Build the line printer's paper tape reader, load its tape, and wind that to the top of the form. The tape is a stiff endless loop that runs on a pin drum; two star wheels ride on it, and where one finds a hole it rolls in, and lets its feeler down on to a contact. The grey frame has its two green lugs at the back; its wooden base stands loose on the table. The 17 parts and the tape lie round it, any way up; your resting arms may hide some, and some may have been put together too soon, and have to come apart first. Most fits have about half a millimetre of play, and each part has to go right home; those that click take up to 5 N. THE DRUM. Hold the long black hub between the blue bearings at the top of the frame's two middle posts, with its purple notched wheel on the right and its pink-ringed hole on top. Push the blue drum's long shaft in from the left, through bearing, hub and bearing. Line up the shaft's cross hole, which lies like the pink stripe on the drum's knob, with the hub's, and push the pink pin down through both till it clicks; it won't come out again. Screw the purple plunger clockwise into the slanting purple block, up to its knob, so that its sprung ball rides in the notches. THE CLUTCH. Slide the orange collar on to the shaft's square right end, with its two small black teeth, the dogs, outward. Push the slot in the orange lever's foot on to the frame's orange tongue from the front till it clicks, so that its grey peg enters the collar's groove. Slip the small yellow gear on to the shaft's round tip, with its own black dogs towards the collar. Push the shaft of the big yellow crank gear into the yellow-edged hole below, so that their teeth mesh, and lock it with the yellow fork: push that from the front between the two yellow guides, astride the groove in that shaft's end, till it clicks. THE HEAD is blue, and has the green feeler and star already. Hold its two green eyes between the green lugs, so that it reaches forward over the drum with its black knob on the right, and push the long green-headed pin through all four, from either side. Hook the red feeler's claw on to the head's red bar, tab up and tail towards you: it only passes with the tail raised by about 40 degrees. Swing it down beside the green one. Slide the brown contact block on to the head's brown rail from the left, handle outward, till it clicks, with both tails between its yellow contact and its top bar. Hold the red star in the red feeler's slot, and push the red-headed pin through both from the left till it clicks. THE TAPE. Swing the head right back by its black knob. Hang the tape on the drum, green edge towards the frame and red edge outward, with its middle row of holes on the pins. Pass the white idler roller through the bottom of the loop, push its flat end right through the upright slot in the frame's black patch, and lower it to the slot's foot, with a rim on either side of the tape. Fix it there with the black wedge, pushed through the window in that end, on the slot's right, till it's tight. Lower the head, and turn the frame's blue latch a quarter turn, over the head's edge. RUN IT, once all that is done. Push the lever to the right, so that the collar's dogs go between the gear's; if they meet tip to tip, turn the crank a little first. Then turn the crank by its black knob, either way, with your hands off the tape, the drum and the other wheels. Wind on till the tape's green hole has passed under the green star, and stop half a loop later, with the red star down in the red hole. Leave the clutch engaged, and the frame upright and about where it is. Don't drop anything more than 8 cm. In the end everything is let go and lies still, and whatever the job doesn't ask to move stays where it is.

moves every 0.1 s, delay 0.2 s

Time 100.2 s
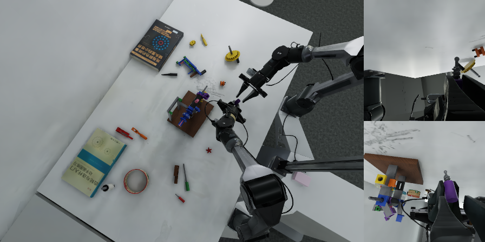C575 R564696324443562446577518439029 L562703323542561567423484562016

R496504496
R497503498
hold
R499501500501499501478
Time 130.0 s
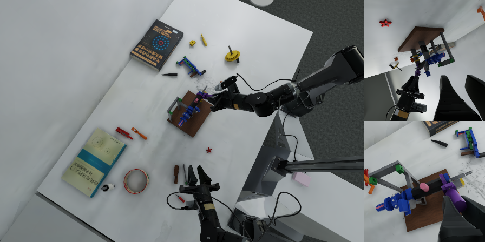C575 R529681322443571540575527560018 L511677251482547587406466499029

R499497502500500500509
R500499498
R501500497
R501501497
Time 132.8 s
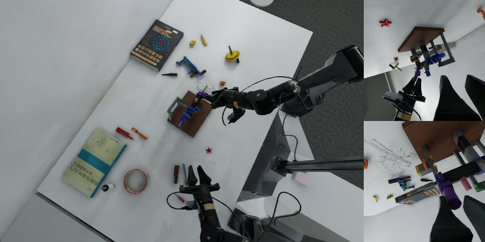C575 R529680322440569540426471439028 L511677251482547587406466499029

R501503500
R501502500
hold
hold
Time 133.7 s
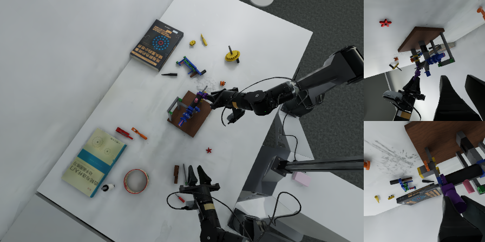C575 R530681322441570541425472440017 L511677251482547587406466499029

R500500500500500500490
R500500500500500500490
hold
hold
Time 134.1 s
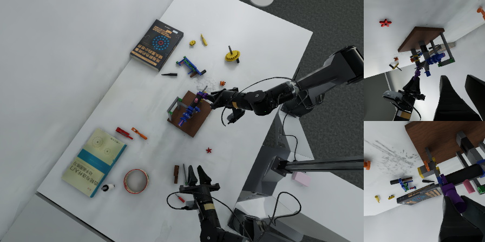C575 R530681322441570541425472440017 L511677251482547587406466499029

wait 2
R499500500493508505490
R499500500486517510490
R499500500474531518490
R499500500465540524490
R499501500460546527490
R498500500458548528490
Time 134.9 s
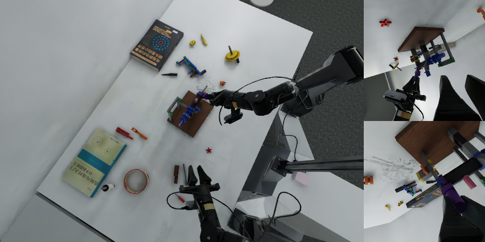C575 R529681322442570542419445479017 L511677251482547587406466499029

R499500499464541525490
R498500499470534521490
R498499499474528518490
R498499499476526517490
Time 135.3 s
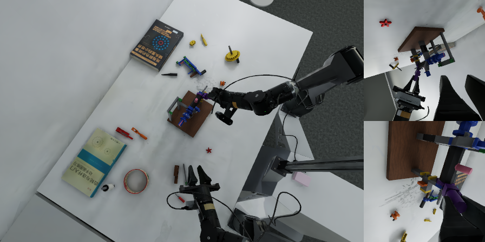C575 R529681322443570543437430532017 L511677251482547587406466499029

R500500500500500500490
R500500500500500500490
R500500500502497499490
hold
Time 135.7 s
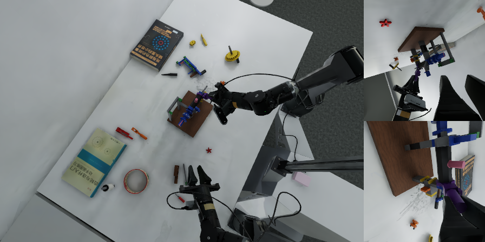C575 R529681322444571543447429546017 L511677251482547587406466499029

hold
hold
hold
R500500500500500500514
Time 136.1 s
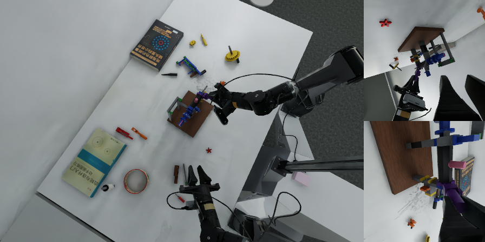C575 R529681322444571543448429548017 L511677251482547587406466499029

R500500500500500500512
R500500500500499500509
hold
hold
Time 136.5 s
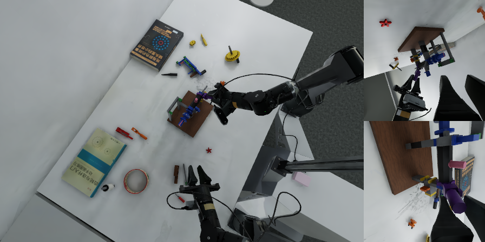C575 R530682322444571543448430549028 L511677251482547587406466499029

R499498499
R501495498
R503493496
R507487492499499501500
R510482491499499502500
R511481489
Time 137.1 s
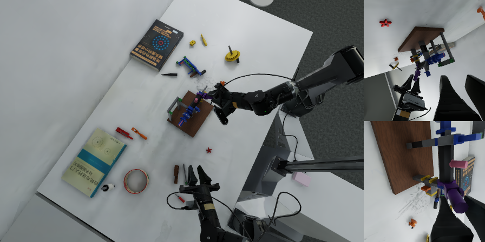C575 R530681322444571543448430549028 L511677251482547587406466499029

R512482491499499502500
R509488495
R506493498
R505497499
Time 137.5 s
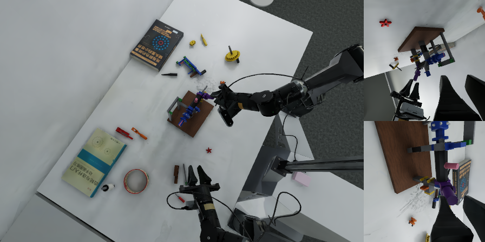C575 R532676318441570540449429549028 L511677251482547587406466499029

R504498499
R504498500
R504497500
R503498500
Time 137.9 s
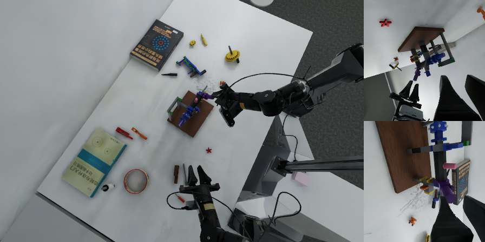C575 R533676318441570540449429549028 L511677251482547587406466499029

R502498500
hold
hold
hold
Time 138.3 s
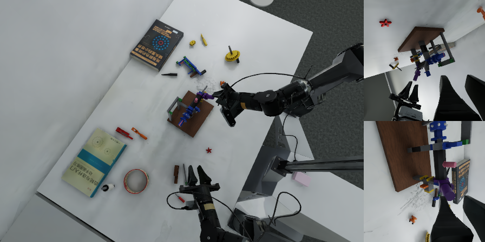C575 R533675318441570541449429549028 L511677251482547587406466499029

hold
R506496497499501500500
R513492496498503500500
R518503508493508497500
R520516523489514495500
R523533538483521493505
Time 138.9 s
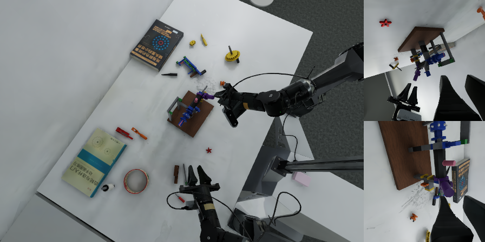C575 R537674318444572540450432553028 L511677251482547587406466499029

R524542548480525493505
R527546551476530496506
R528548551475533498500
R527544546476533501500
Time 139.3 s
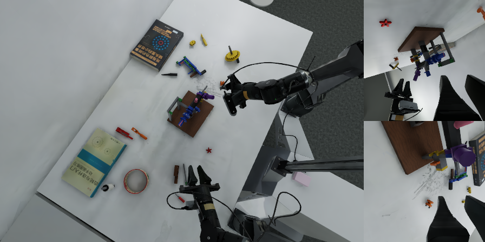C575 R546686332461583539461447575034 L511677251482547587406466499029

R525540541478532503500
R517536532483526504500
R510533526487521505500
R501529517492512504500
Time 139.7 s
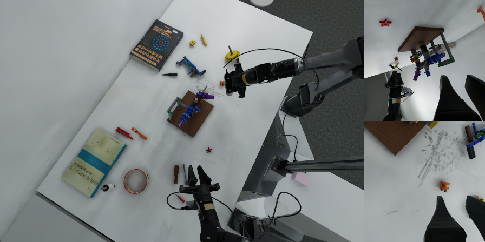C575 R556699347474592530492467594035 L511677251482547587406466499029

R496526510496506502500
R494517505498503501500
R495510503
R497506503
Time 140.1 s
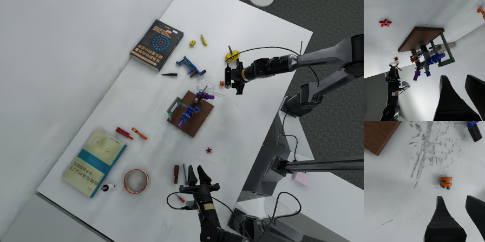C575 R557706351474593526502473596035 L511677251482547587406466499029

R498504503
R497504503
R498504503
R498503503
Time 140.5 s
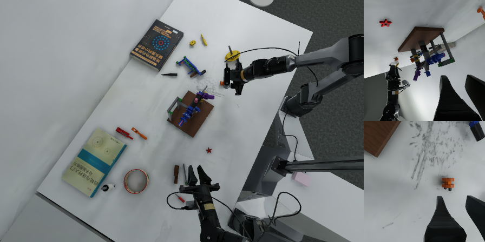C575 R556707351474593526503474596035 L511677251482547587406466499029

R499502502
hold
hold
hold
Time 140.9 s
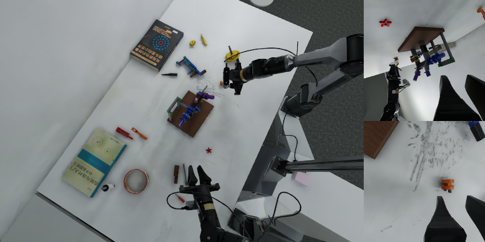C575 R556707351474593526503474596035 L511677251482547587406466499029

hold
R500500500500500500512
R500500500500500500512
R498508503497501500506
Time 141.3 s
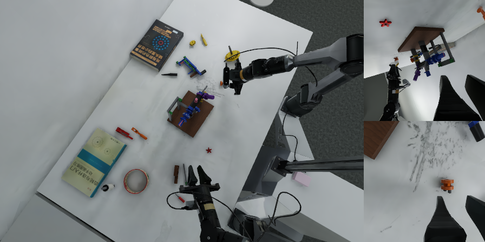C575 R556707351474593526503474596041 L511677251482547587406466499029

R496514505496501499500
R496513504496500499500
R494511502497500500500
R492508502
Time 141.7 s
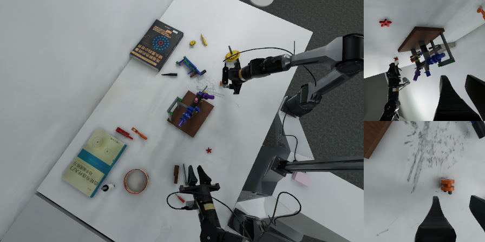C575 R556711353476594524504476597047 L511677251482547587406466499029

R492507502
R492506502498500501500
R493504502
R493504502
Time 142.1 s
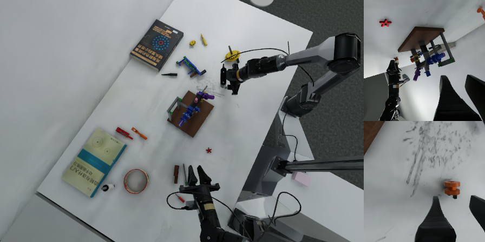C575 R555715354477595523504478597047 L511677251482547587406466499029

R493504501
R493505501
R494502501
R494499501
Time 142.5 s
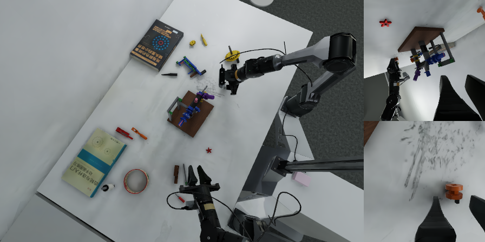C575 R554717354477595522503479598047 L511677251482547587406466499029

R495498500500500502464
R495497500500500502464
R496497500500500502478
R497498500500500501490
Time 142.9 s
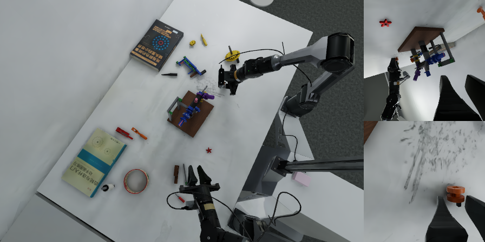C575 R554718354476595521504479598022 L511677251482547587406466499029

R497498500500500501490
R498498500500500501490
R498498500
hold
hold
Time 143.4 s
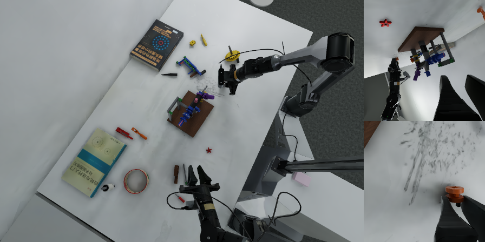C575 R553717354475594522504479598022 L511677251482547587406466499029

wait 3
R500491500
R500483500
R499471500500495499490
R498464500501491497490
R494466499501479495490
R490470498501470494490
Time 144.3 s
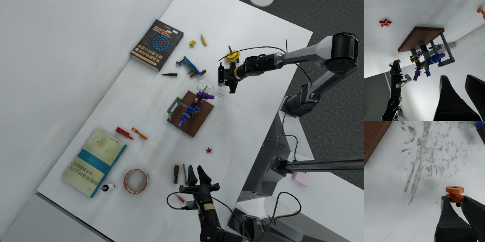C575 R551709355474594521497478598022 L511677251482547587406466499029

R486474495500461495490
R483476493500457496490
R481478490500455499490
R480480488501455500490
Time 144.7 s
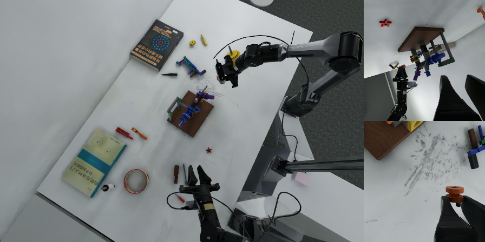C575 R544699354470595510459477588022 L511677251482547587406466499029

R480482485501459502490
R480483482501464503490
R482490477500475502490
R484495473499485501490
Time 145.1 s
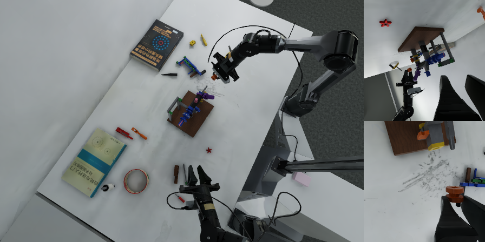C575 R538692351464593499428473565022 L511677251482547587406466499029

R487501474499493499490
R490503476498496498490
R496504485498499498490
R500504492
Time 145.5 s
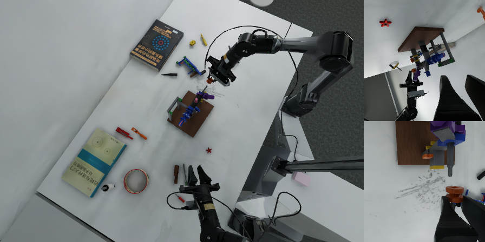C575 R532690344462592494422471555022 L511677251482547587406466499029

R503503495
R503503496
R503504496
R503504497
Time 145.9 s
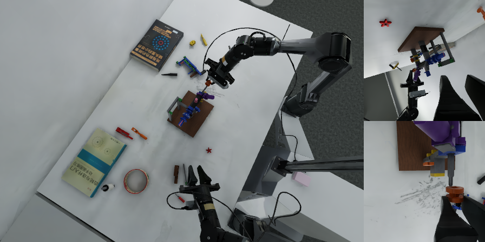C575 R531690343462592494422472556022 L511677251482547587406466499029

R503503497
R503503497
R502502498
R501502499
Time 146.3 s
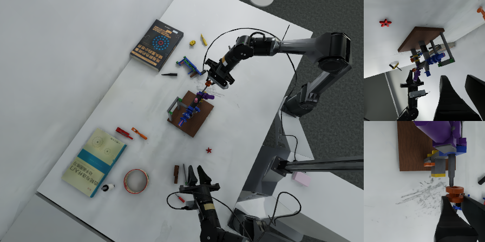C575 R532691343463593494422473556022 L511677251482547587406466499029

hold
hold
hold
hold
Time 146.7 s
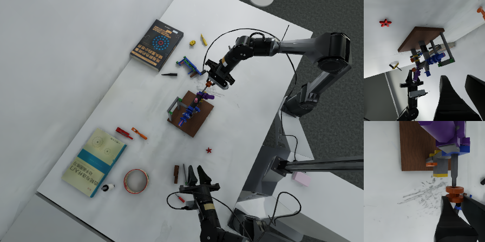C575 R532691343464593493421473556022 L511677251482547587406466499029

R500501500
R500501501499499501490
R500502502499499502490
R500502502499498502490
R499501502
R498500501
R498499501
R498499502
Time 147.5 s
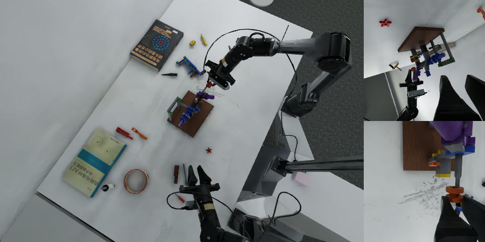C575 R532692342464593492420474553022 L511677251482547587406466499029

R498499502
R498499502
R498499501
R498499501
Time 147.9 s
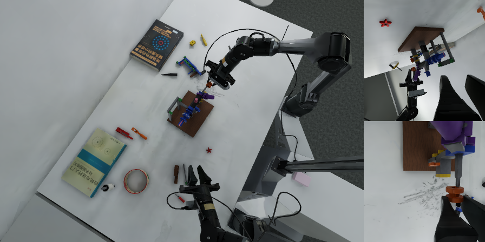C575 R532692342463593491420473554022 L511677251482547587406466499029

hold
hold
hold
hold
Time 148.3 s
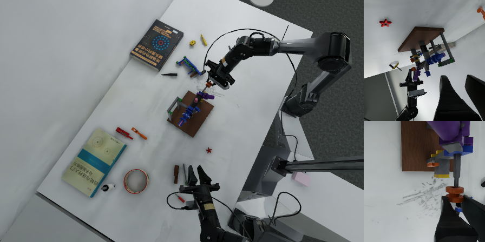C575 R532692342462592491421473554022 L511677251482547587406466499029

hold
R500500502501501499490
R500500504
R500501504502501498490
R500501505503501497490
R501501504503501498490
R502501503
R503501502
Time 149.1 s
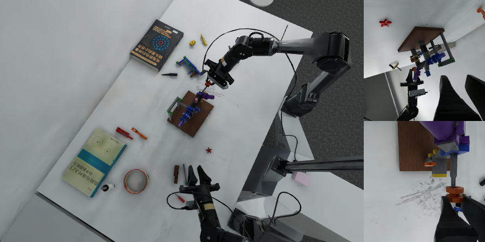C575 R531692344463593494421472555022 L511677251482547587406466499029

R503501501
R502500501
R502500500
hold
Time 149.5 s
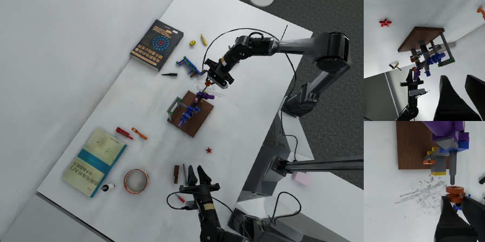C575 R531692344463593494421472555022 L511677251482547587406466499029

hold
hold
hold
hold
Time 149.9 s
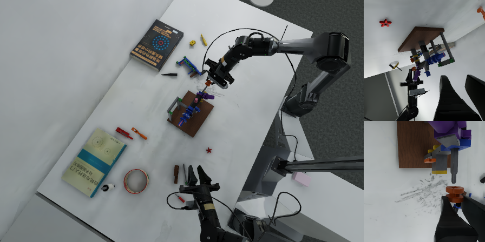C575 R532692344464593494421473555022 L511677251482547587406466499029

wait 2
R499500499
R499500498
R498500497
R498500497
R497500497
R497500497
